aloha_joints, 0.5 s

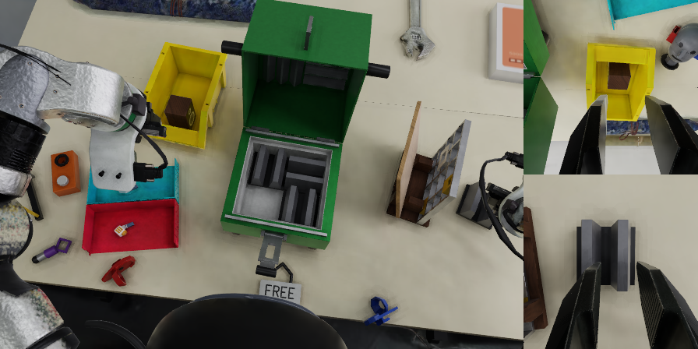R joints -50 -72 24 34 97 60 -24, 338 -359 64, 47 -18 -86, -39 -92 -2, 22. L joints -111 64 -78 36 20 -76 -64, 347 190 191, 33 1 -94, 1 100 1, 24. Camera 81 -3 683, 40 4 -92, 11 -99 0
[-1.930, 1.111, -1.362, 0.625, 0.348, -1.326, -1.116, 0.30, -0.872, -1.256, 0.412, 0.585, 1.691, 1.046, -0.419, 0.27]

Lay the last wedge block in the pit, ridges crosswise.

[-1.930, 1.111, -1.362, 0.625, 0.348, -1.326, -1.116, 0.30, -0.961, -1.164, 0.511, 0.753, 1.514, 0.997, -0.267, 0.27]
